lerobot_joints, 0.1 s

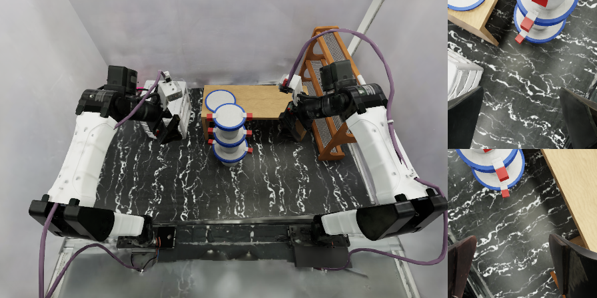R joints 12 80 91 -67 -35 -40, 288 -169 297, 34 65 -68, 88 -47 0, 89. L joints -8 80 92 -68 39 42, 288 176 300, 34 -68 -66, -89 -46 1, 90. Camera -122 11 846, 51 2 -86, 0 -100 -2
{"right_j1.pos": 11.5, "right_j2.pos": 80.3, "right_j3.pos": 91.2, "right_j4.pos": -67.1, "right_j5.pos": -35.2, "right_j6.pos": -40.2, "right_grip.pos": 99, "left_j1.pos": -7.5, "left_j2.pos": 80.1, "left_j3.pos": 91.7, "left_j4.pos": -67.7, "left_j5.pos": 39.1, "left_j6.pos": 42.0, "left_grip.pos": 100}

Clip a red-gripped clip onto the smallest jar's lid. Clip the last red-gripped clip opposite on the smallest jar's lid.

{"right_j1.pos": 5.1, "right_j2.pos": 66.8, "right_j3.pos": 73.5, "right_j4.pos": -53.5, "right_j5.pos": -21.9, "right_j6.pos": -22.7, "right_grip.pos": 100, "left_j1.pos": -2.1, "left_j2.pos": 66.1, "left_j3.pos": 73.8, "left_j4.pos": -53.6, "left_j5.pos": 23.6, "left_j6.pos": 22.6, "left_grip.pos": 100}
